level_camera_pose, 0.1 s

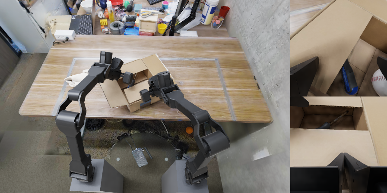R 37 731 512, -37 64 68, 88 0 48, 0. L -118 723 593, 46 71 52, 84 -18 -50, 85. Camera 854, 0 85 53, 100 0 0
R509683378463564568588500548000 L471681398546571552584482450085

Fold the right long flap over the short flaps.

R512679375464565567588500548000 L471681398546572552585482450085
